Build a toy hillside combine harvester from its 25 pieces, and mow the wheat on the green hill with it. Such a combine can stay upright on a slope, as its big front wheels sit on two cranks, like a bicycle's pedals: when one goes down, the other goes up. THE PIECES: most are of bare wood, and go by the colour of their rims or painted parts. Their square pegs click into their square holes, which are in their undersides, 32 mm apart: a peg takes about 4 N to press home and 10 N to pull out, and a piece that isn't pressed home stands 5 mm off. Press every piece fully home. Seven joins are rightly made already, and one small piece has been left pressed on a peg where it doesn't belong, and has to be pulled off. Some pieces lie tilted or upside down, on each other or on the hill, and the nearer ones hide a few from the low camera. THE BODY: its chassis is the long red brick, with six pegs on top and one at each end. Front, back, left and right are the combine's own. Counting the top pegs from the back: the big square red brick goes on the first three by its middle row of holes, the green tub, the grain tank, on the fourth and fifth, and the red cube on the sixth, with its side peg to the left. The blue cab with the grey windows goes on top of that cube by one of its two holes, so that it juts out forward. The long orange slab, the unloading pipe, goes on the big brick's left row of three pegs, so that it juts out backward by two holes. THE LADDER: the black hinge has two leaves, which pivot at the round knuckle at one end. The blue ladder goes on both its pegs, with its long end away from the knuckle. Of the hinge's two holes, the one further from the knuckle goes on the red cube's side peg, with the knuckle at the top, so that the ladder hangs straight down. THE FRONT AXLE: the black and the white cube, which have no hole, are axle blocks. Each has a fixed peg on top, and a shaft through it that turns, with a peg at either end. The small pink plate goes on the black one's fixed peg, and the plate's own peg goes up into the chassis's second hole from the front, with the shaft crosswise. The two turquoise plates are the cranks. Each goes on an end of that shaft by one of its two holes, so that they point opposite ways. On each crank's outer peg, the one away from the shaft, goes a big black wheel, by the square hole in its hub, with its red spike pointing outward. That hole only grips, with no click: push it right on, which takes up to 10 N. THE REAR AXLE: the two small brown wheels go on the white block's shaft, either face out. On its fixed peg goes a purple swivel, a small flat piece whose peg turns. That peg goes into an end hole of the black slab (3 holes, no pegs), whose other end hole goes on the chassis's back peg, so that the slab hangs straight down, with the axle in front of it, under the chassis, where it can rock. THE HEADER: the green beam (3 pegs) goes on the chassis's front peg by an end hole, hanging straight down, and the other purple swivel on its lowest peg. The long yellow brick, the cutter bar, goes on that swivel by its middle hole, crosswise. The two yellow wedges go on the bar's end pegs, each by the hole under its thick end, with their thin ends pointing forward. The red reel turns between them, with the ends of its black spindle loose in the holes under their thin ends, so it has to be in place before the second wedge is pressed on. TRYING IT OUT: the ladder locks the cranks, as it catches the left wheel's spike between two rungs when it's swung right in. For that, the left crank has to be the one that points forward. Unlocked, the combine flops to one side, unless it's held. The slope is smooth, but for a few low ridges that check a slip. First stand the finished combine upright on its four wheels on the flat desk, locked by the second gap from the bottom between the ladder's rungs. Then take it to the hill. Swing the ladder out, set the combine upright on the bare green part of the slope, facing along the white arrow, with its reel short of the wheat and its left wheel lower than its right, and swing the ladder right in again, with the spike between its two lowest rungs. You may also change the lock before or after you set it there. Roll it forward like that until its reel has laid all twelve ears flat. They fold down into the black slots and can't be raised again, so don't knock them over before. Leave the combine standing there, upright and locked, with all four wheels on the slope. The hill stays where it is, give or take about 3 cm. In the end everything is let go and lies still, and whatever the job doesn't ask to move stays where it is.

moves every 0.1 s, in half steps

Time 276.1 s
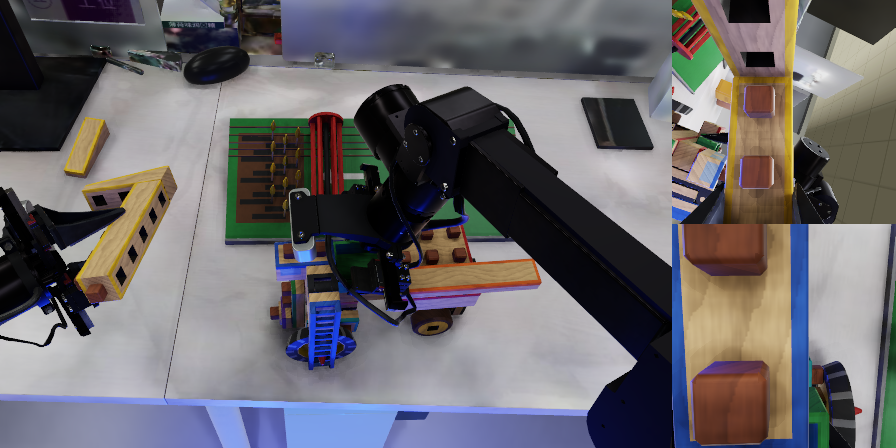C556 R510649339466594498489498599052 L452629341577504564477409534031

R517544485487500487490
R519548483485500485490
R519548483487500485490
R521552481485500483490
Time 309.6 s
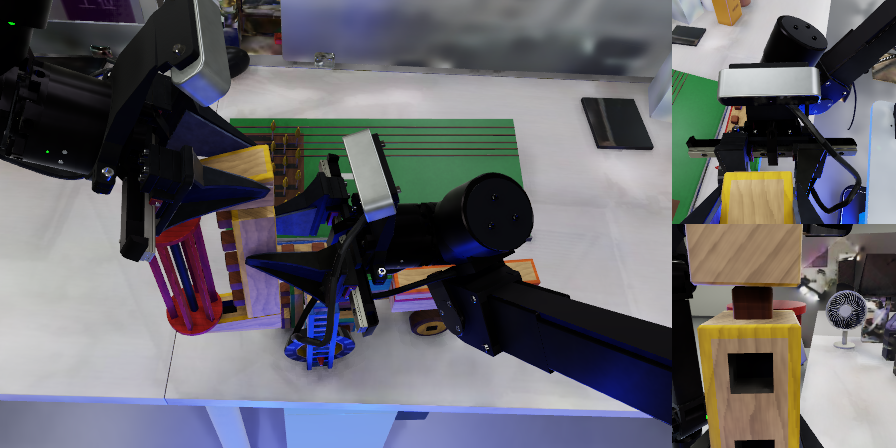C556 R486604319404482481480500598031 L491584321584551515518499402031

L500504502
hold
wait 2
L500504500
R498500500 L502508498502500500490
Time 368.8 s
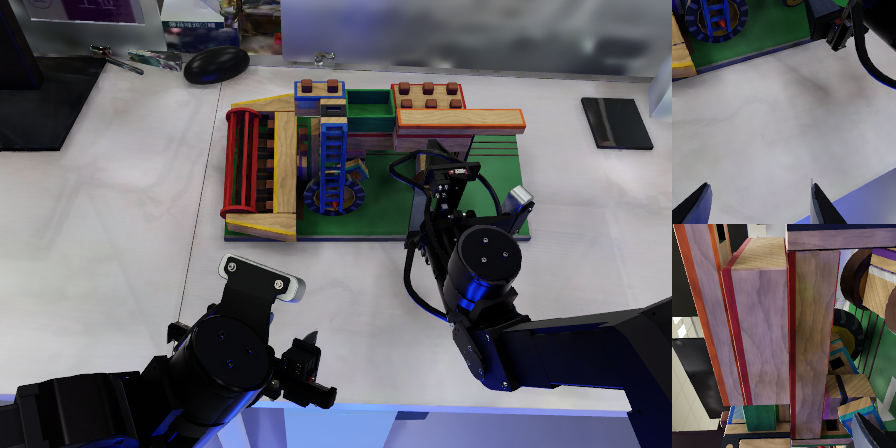C556 R533641373483500599498600500087 L496642319544557569589484457048

hold
hold
hold
hold
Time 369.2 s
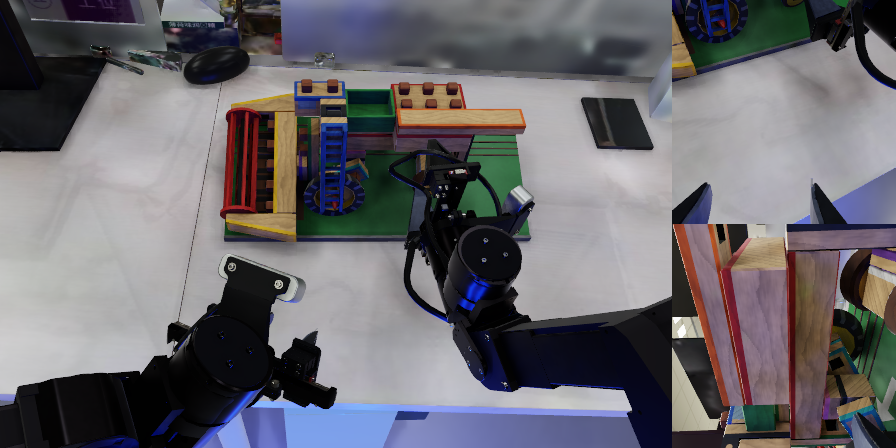C556 R533641373483500599498600500087 L496642319544557569589484457048

hold
hold
hold
hold
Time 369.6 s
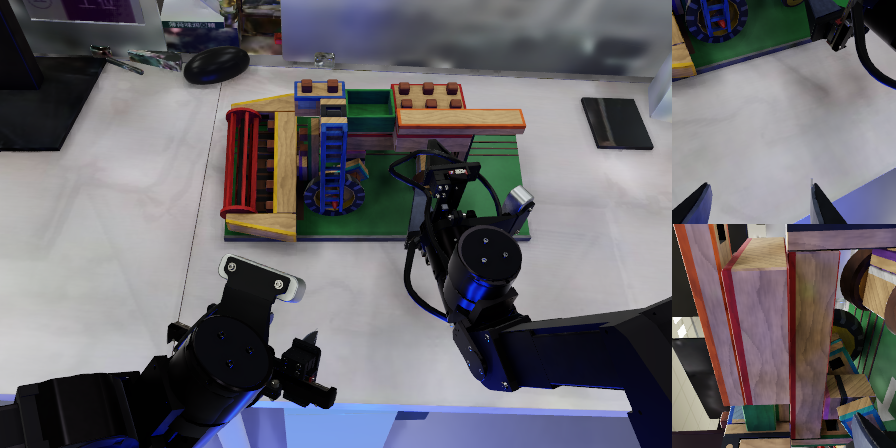C556 R533640373483500599498600500087 L496642319544557569589484457048

hold
hold
hold
hold
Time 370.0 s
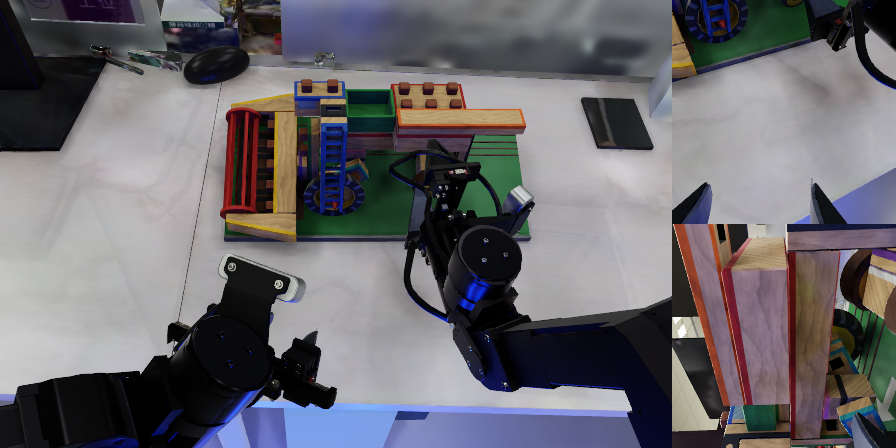C556 R533640373483500599498600500087 L496642319544557569589484457048

done
